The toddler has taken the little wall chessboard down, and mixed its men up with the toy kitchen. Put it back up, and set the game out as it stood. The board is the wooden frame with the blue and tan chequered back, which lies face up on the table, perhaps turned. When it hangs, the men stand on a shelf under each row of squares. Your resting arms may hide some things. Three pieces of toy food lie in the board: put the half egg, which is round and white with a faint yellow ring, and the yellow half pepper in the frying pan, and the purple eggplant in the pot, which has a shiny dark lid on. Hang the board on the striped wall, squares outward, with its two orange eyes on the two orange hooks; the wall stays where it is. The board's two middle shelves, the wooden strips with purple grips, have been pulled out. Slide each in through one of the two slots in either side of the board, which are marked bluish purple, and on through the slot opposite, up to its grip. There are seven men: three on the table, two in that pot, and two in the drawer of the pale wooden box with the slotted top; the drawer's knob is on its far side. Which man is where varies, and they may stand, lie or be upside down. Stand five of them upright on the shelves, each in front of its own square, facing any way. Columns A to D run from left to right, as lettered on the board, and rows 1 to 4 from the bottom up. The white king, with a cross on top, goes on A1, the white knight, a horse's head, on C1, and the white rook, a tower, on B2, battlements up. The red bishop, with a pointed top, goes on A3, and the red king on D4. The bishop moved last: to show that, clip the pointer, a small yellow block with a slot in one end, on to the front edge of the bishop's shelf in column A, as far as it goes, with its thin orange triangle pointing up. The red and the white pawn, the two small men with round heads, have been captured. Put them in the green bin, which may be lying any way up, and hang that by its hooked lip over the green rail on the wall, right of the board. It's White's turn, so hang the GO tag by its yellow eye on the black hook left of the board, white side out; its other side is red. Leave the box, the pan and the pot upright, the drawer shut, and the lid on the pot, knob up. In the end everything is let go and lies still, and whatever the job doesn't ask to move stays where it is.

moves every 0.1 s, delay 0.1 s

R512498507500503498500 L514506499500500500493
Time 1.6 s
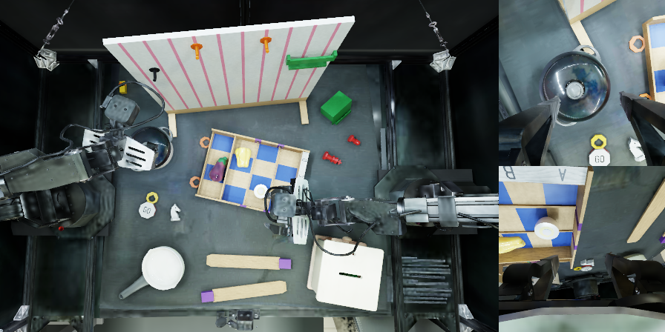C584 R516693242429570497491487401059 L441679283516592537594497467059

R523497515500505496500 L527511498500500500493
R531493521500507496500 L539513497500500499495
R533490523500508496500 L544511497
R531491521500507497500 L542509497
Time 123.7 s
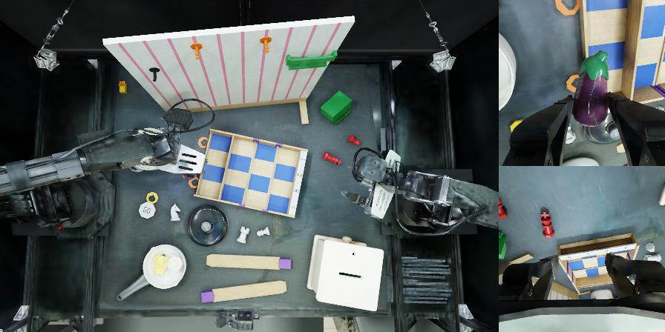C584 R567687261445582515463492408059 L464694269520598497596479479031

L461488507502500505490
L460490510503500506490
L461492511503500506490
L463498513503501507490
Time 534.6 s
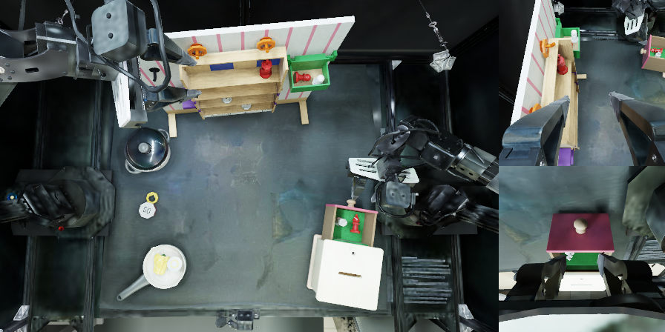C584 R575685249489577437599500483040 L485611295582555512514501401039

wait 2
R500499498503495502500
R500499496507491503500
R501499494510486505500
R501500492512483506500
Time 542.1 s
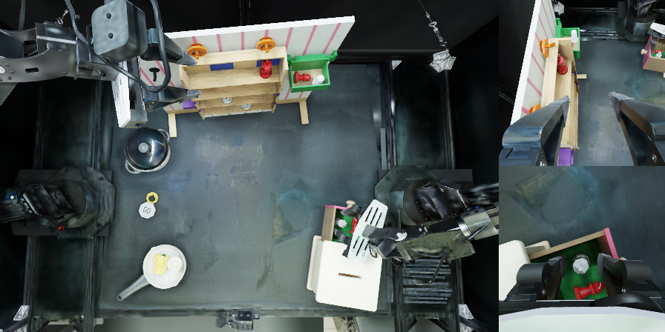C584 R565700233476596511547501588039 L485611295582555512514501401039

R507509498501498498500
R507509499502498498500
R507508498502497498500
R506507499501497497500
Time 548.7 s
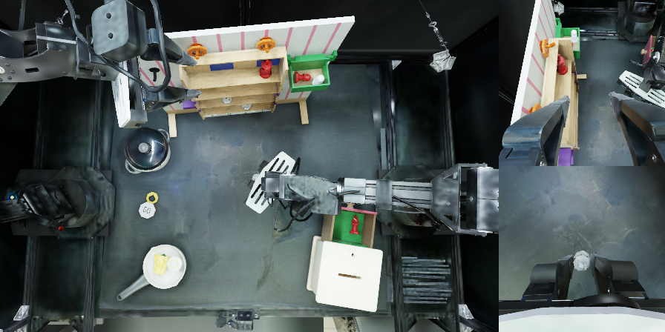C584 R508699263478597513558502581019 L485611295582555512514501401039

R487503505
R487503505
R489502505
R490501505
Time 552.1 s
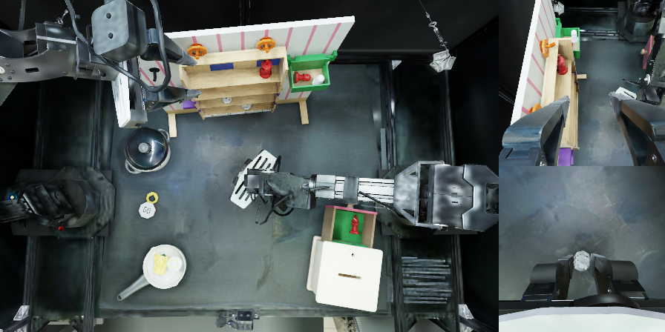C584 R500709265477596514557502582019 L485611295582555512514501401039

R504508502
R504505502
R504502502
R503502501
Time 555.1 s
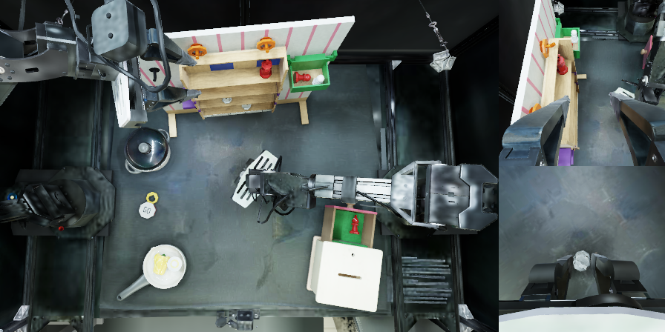C584 R501712266478596514558502581034 L485611295582555512514501401039

R498498500
R498498499
R498498499
R498497499
R498497499
R498497499
R498497499
R498497499
R498497499
R498498499
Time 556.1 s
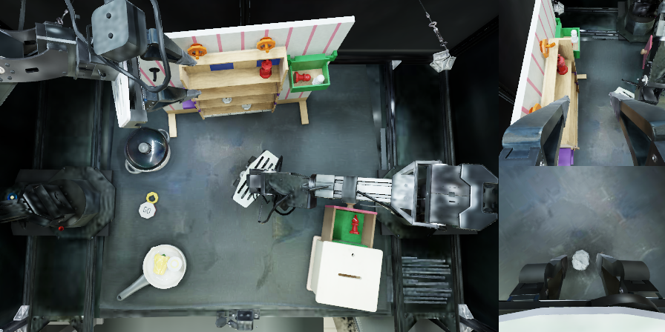C584 R501712266477596514558502581036 L485611295582555512514501401039

R498499499
R498499499
R498498499
R498499499
R499499499
R499499499
R499499499
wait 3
R501485499
R503471498
R505464496499503500500
R506464495498506500500
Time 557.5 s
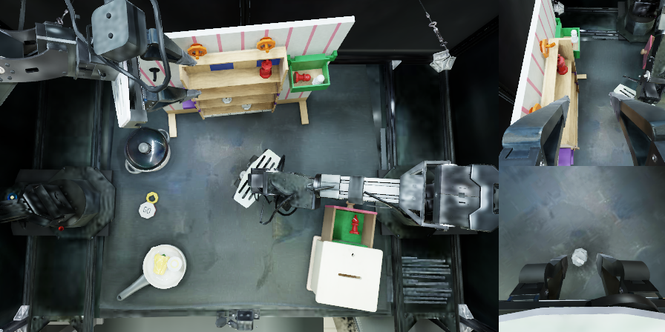C584 R503704266477596514559502581036 L485611295582555512514501401039

R509475494496513500500
R510485493495518501500
R510491492494520501500
R513495491494520500500
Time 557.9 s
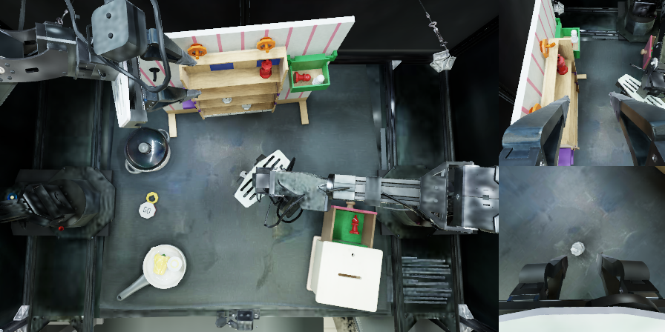C584 R506697265479597514575507566036 L485611295582555512514501401039

R515498491494520499500
R514498491494520499500
R514499491494521499500
R514499492495521499500
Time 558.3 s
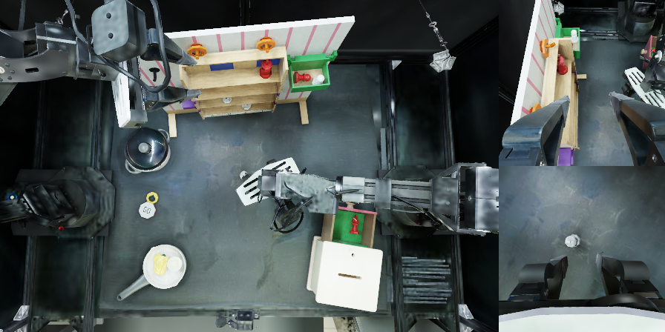C584 R510695264482598513590511543036 L485611295582555512514501401039

R515499492495521499500
R514498491495521499500
R514499491495521499500
R514499491494520498500
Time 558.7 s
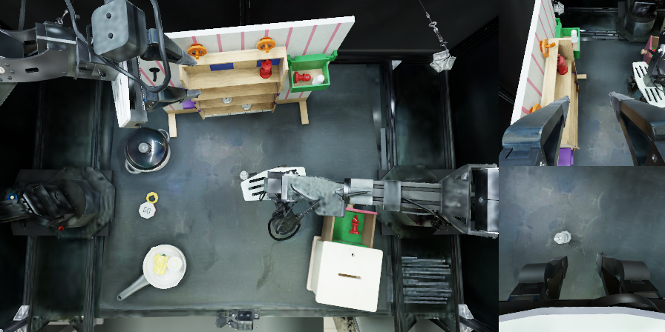C584 R515693262485598512598513516036 L485611295582555512514501401039

R514500492494521498500
R514499491495521498500
R513500492495521498500
R513500491495521498500
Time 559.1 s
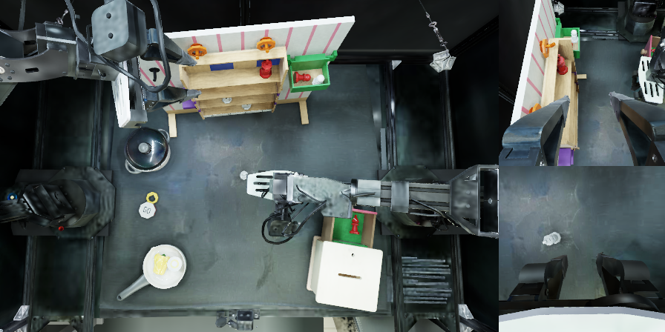C584 R519692260489599510599512488036 L485611295582555512514501401039

R513500492495521498500
R513500492496521498500
R513501491496521498500
R513500491496521498500
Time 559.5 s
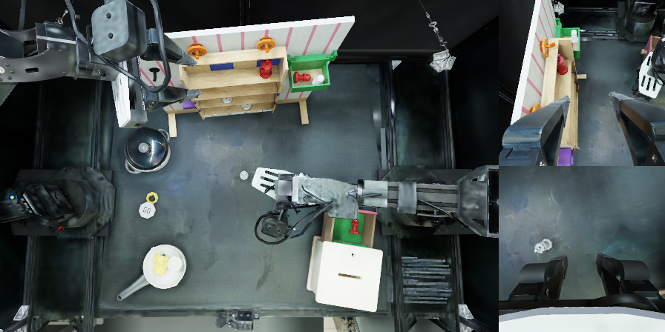C584 R524691259492599508591510461036 L485611295582555512514501401039

R513500491496521497500
R512500492496521497500
R513501491496521497500
R512501492496521498500
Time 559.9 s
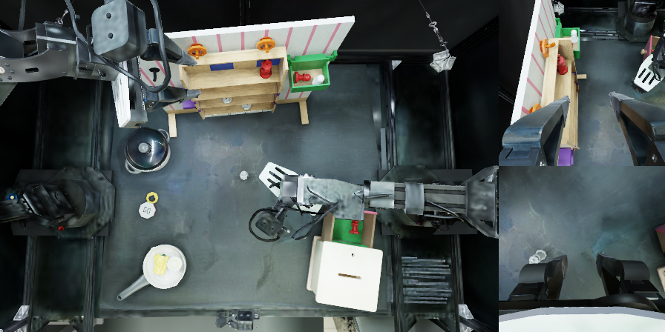C584 R528689257496600506577506437036 L485611295582555512514501401039

R512501492497521497500
R512500492497521497500
R512501492497522497500
R512501492497522497500
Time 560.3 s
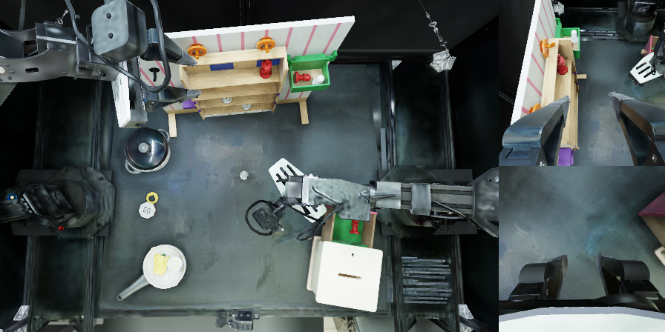C584 R532688256499600504556503418036 L485611295582555512514501401039

R511501492497521497500
R511501492497521497500
R512501493497521496500
R512501493498522496500
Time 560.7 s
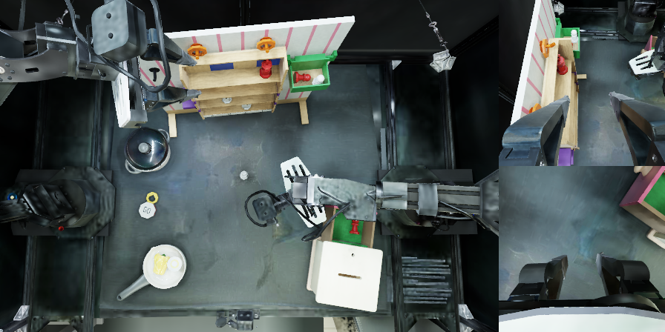C584 R536687254503600501532500405036 L485611295582555512514501401039

R511502494498521496500 L503488492
R510502494498520497500 L507476484
R507502495498514497500 L507475483
R507502496499513497500 L510488476500499499500
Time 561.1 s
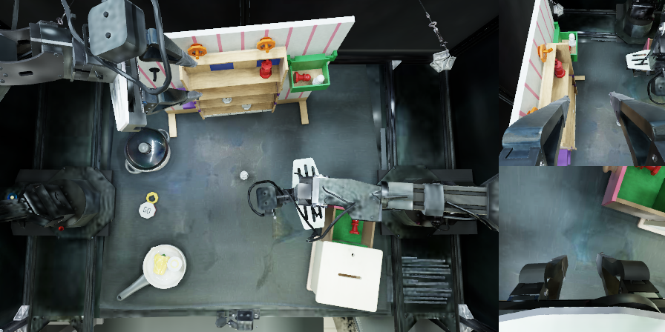C584 R539687252505600498508498400036 L486606291582555511513500401039

R508502495499515497500 L512499470501496499500
R507503496499514497500 L512502469501497498500
R508503495499516497500 L510510474503491497500
R509502495498519496500 L506517484504483496500
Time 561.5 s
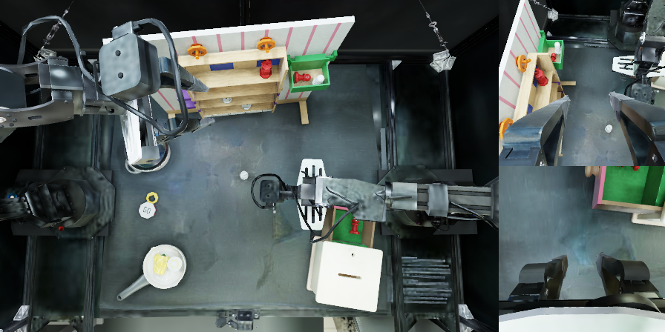C584 R542686251507600497490498401036 L491606282583554517520499402039

R510502495499521496500 L506525484506480496500
R510502495499522495500 L506530483507481496500
R510502496499521495500 L506534487508481496500
R510503496499519496500 L505536488508482497500
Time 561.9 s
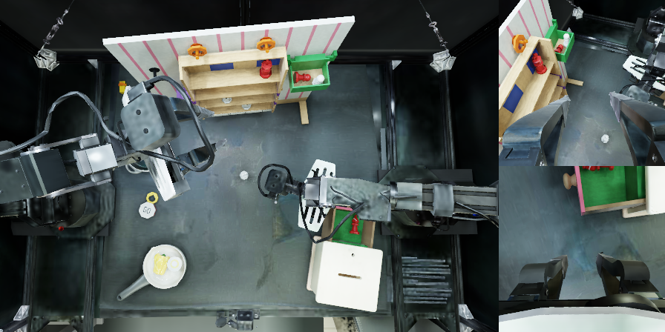C584 R545686249510599494463498407036 L493617276578549539545500411039

R507503497499514497500 L504526492508487498500
R506503497500513496500 L504528493507488499500
R507503497500514496500 L503535495506486499500
R507504497500515496500 L503538494506486499500
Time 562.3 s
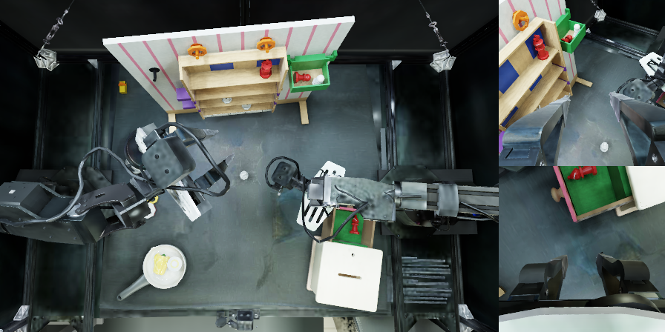C584 R548685248512599493447500415036 L495627272571544555561501421039

R506504497500514496500 L504538491507487500500
R506504497500514496500 L503538493507487499500
R507503497500514496500 L503539493506487499500
R505504498499510496500 L502528496506491500500
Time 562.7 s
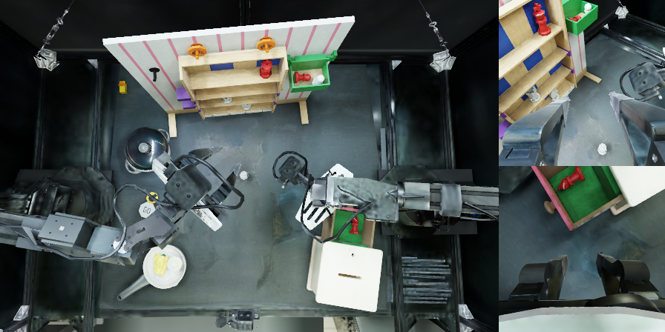C584 R549685247513599491433502426036 L496641269562540568573502432039

R505504498499510496500 L502528496506492500500
R506504498500511496500 L502531495505491498500
R507504498501513496500 L502537493505489498500
R505504498500510496500 L501526495505492499500
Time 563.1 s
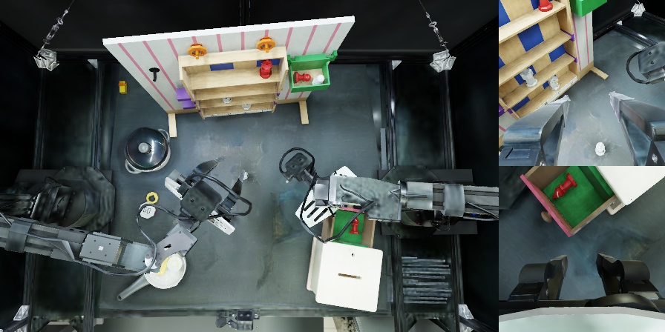C584 R551685246514599490423504436036 L497652266554537575581502441039

R504504498500510496500 L500527496505492500500
R505504497500512496500 L501531496505491499500
R506504497501514495500 L501537494505490498500
R505504498500509496500 L501524495504493498500
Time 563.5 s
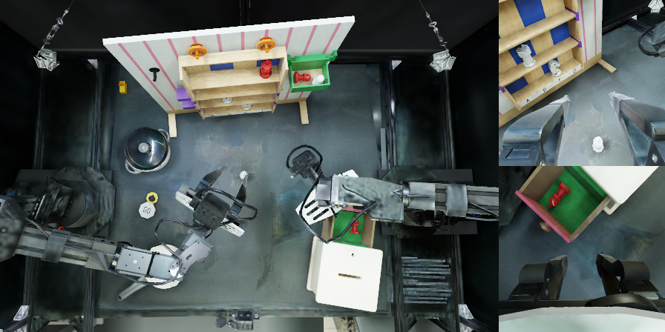C584 R552685245515598488415507448036 L498665264546534582587503450039

R505504498500509496500 L501523496504493499500
R506504498500511496500 L502527496504492498500
R507504498501514495500 L503533494504490497500
R505504499501510496500 L503521494503494497500
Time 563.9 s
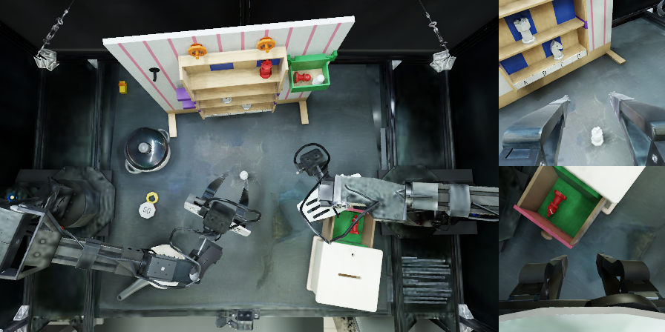C584 R554685245516598487409510460036 L498676262538532587591504459039

R505505498501510496500 L503520495503494497500
R506505498501512495500 L503525495503492497500
R506505497501513495500 L503533493504491497500
R505504498500509496500 L502520495503494497500
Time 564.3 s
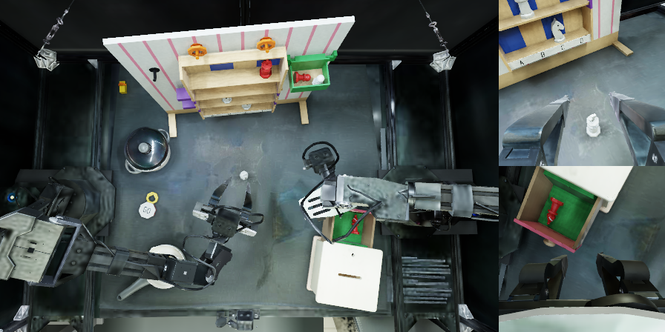C584 R556685244517598487404513473036 L499688260530529591595503468039

R505504498500509495500 L502521495503495497500
R505504498501511495500 L503523495503494497500
R506505498501512495500 L502527495503493498500
R505505498501510495500 L502521495502494497500
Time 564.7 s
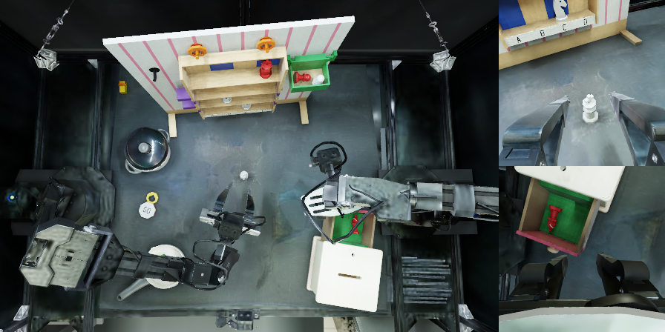C584 R557685243518597486402516486036 L500698259524527593597502475039

R505505498500509495500 L502515496502496497500
R505505498501508495500 L502511497502497497500
R504505498500507496500 L502507498502497498500
R504505498501506496500 L502505498502498498500
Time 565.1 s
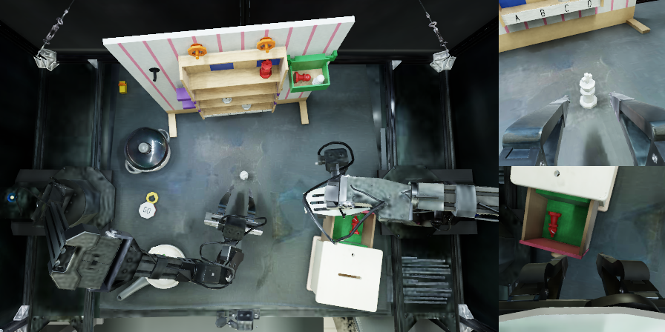C584 R558685243519597485402519496036 L500705258519526595598501479039

R503504498500505496500 L502502499502498498500
R503505498500504496500 L501501499502499498500
R503505499500504497500 L502499498501499498500
R503505499500504497500 L502499499501499498500
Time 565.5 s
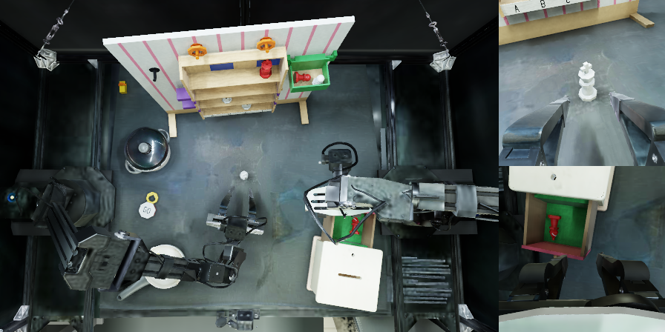C584 R559685242520597484402521502036 L500709257518525595598501481039

R504505498501508496500 L501496499
R505505498502511495500 L501494500
R504505498501508495500 L501493500
R502504498500503496500 L502492500502500497500
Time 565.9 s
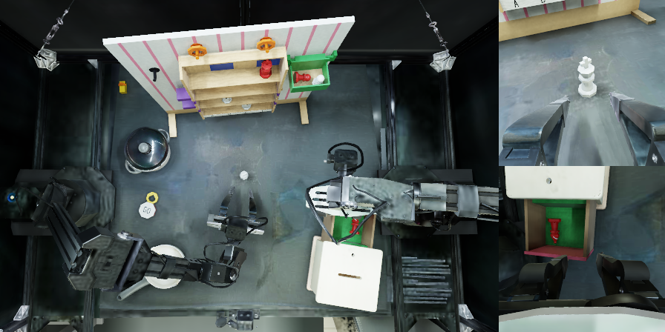C584 R559685242521597484403523512036 L500710257517526595598501482039

R502505499500501497500 L501492500502500498500
R502505499 L501491500
R501505499 L502491500
R501505499 L502491500
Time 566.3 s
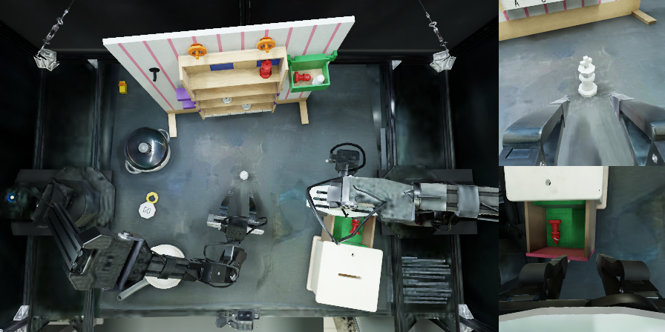C584 R560685242521596484404523513036 L500710257517525595598501482039

R501505499 L502491500
R501505499 L501492500
R501505499 L501491500
R501505499 L501492500
R501505499 L502493499
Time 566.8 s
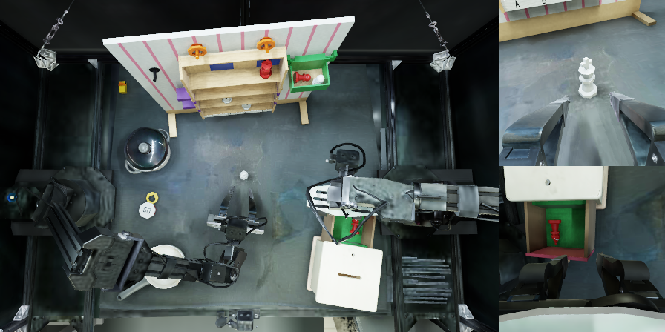C584 R560685242521596484404523514036 L500710257517525595598501482039

R501504499 L502493499
R501502499 L502493499
L501493500
L502493499
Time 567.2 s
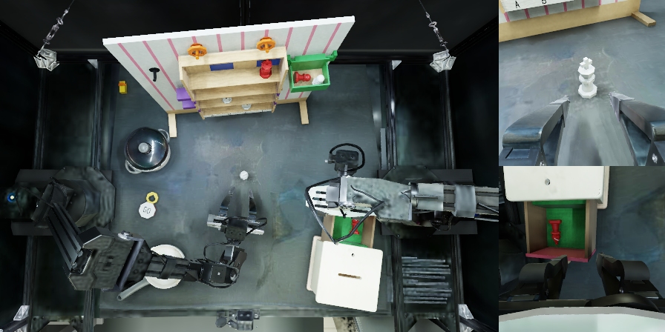C584 R560686242523596484404525513036 L500709257517525595598501482039

L502493500
L502493499
L501493499
L501493500
L501493499
L501493500
L502496508501503498500
L501501515501505499500
L500501514501504499500
L500500517
L501499517
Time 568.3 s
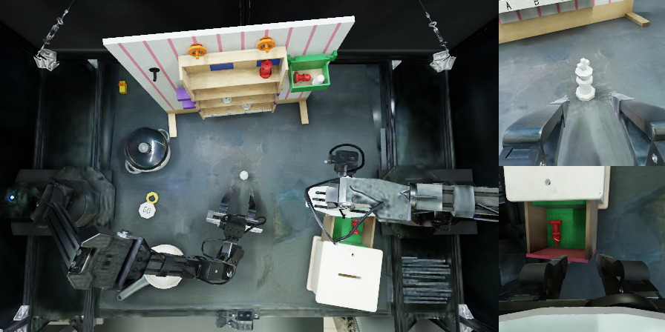C584 R560686242523596484404525513036 L501711259523523595597500477039

L501499518
L500499514
L500499512
L500499511
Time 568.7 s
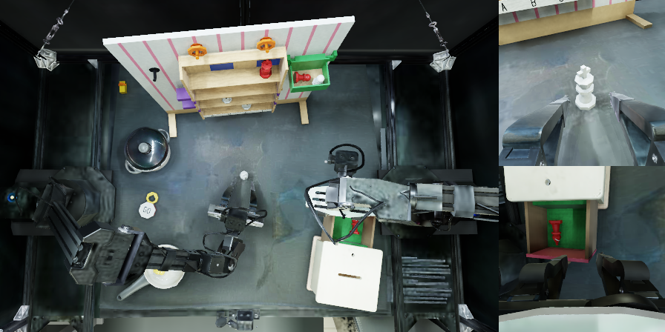C584 R560686242523596484404525513036 L502711263523523595597500477039

L500499512
L499500513
L499500514
L499500512
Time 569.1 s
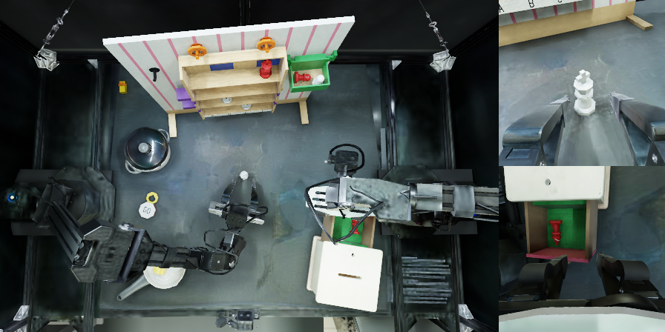C584 R560686242523596484404525513036 L503711265523523594597500476039

L498499509
L498499507
L498500505
L497499506
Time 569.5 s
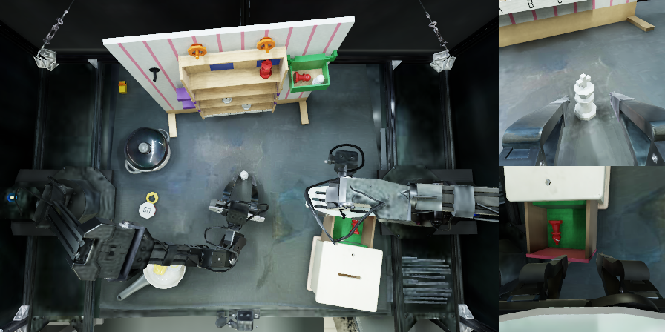C584 R560686242523596483404525513036 L503712266523523594597499476039

L497499506
L498499506
L498499506
L497500506
L497500506
L497500506
L498499505
L497499506
L497500506
L497499505
L497499505
L497500506
L496500509
L495499511
L495500511
L496498509
L498497506
L498496505
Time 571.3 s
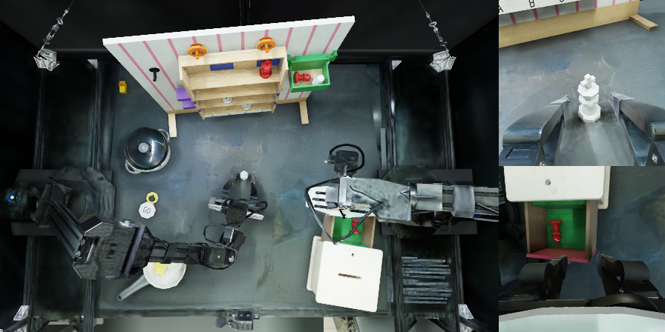C584 R560686242523596483404525513036 L502712267523523595597500477039

L498496505
L498496505
L498496505
L498497505
L498497504
L499498503
L499499503
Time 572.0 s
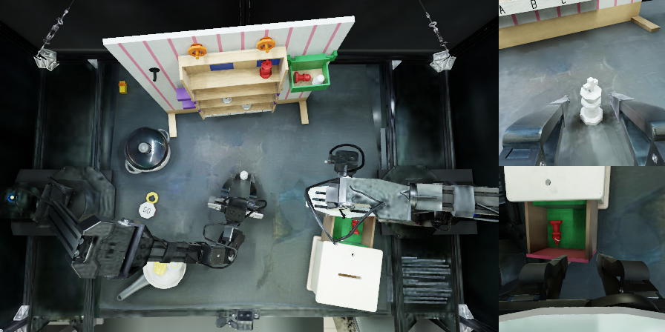C584 R560686242523596483404525513036 L502712268522523595597500477039

L499499503
L499498503
L500498502
L499499502
L499499502
L499499502
L500499502
L500499502
L500499502
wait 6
L501500499
hold
L501500499500500500461
L501501499500500500461
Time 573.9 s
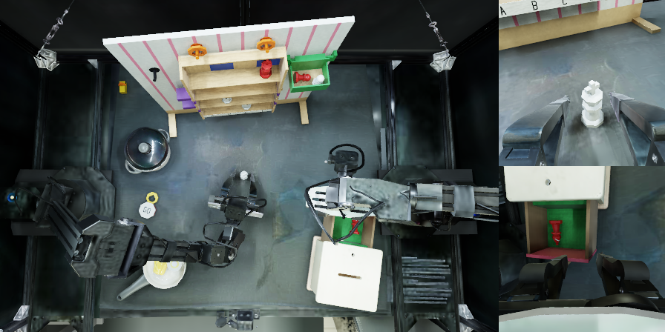C584 R560686242523596483404525513036 L502711269522523595597500477025

L501500499500501500475
L500500499500500500484
L501501499500500500484
L500501500500500500484
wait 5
L500488500
L500475500
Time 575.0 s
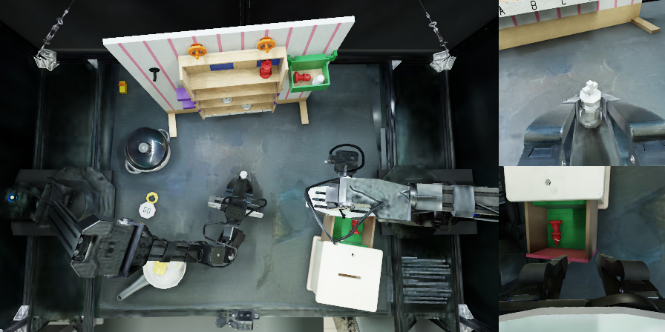C584 R560686242523596483404525513036 L502711269523523595597499477017

L495466507500497500490
L489465516500494501490
L482473525500491501490
L478479531500490501490
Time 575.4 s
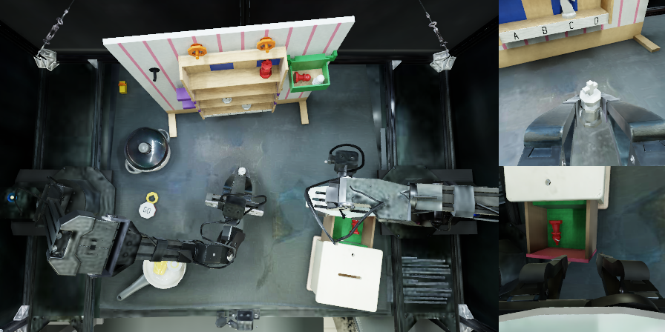C584 R560686242523596483404525513036 L499700273518524596598498482017

L478485531500490501490
L478485531500489501490
L478485531500489501490
L479486530500489501490
